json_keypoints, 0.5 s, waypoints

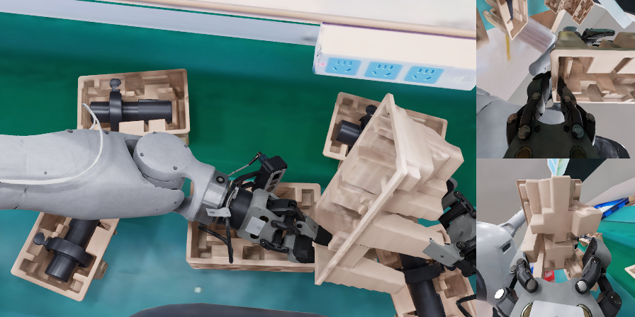R 353 -209 410, 33 90 29, 84 -14 -53, 108. L 310 -98 331, -23 -96 -16, 48 -25 84, 10. Camera 186 2 1042, 31 4 -95, 12 -99 0
{"right": {"points": [313.9, -316.4, 375.0, 299.7, -199.7, 443.5, 407.2, -217.4, 375.9]}, "left": {"points": [337.9, 16.8, 350.3, 317.4, -102.2, 343.7, 303.1, -94.7, 318.9]}}

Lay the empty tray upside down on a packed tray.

{"right": {"points": [313.8, -316.4, 375.1, 302.5, -200.2, 441.8, 404.3, -216.9, 377.7]}, "left": {"points": [338.0, 16.8, 350.3, 323.0, -105.0, 352.8, 298.1, -91.9, 309.5]}}
